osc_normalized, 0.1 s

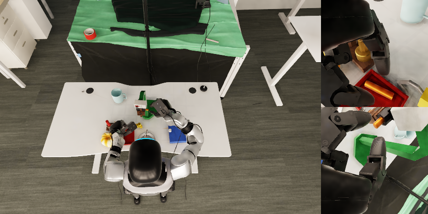R 334 -19 290, 12 86 -50, 99 -14 0, 25, tips 3 66 130, 2 99 126, -44 44 62. L 331 158 32, 8 -31 -95, -97 -24 0, 33, tips 16 -60 131, 15 -98 133, -33 -36 59. Camera -162 -46 1157, 50 -2 -86, -5 -100 0

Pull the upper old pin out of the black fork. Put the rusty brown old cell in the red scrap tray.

[0.000, 0.000, 0.000, 0.000, 0.000, 0.000, 0.36, 0.000, 0.000, 0.000, 0.000, 0.000, 0.000, 0.000, 0.000, 0.000, -0.001, -0.006, 0.014, 0.000, 0.000, 0.000, 0.16, 0.000, 0.000, 0.000, 0.000, 0.000, 0.000, 0.000, 0.000, 0.000]
